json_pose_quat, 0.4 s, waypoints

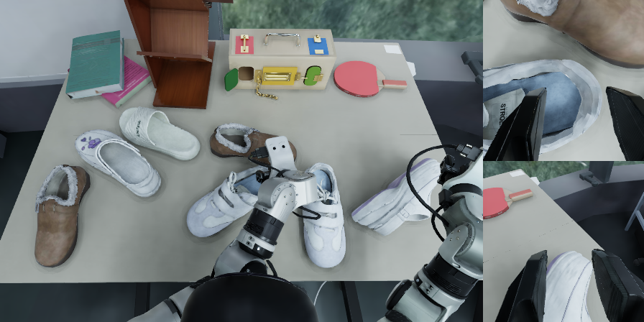R 374 -417 196, 84 -41 -36, -44 -90 0, 34. L 376 -39 96, 54 29 -79, 32 -94 -13, 43. Camera 89 6 688, 47 3 -88, 7 -100 0
{"right": {"position": [0.374, -0.417, 0.196], "rotation": [0.128, 0.803, -0.187, 0.551], "gripper": 0.034}, "left": {"position": [0.376, -0.039, 0.096], "rotation": [0.112, -0.936, -0.137, -0.304], "gripper": 0.043}}

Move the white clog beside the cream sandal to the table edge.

{"left": {"position": [0.354, -0.022, 0.145], "rotation": [0.109, -0.937, -0.134, -0.303]}}
